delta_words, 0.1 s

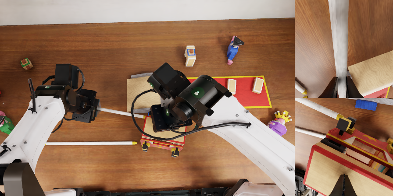R 42 600 156, -26 97 1, 95 25 19, 0. L -172 699 234, 30 93 19, 18 -25 95, 10. Camera 793, 0 93 36, 100 0 0

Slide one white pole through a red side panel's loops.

R right 7 down 11 near 4 tipnear 1 tipright 2 L right 10 up 1 near 2 tipaway 0 close 10
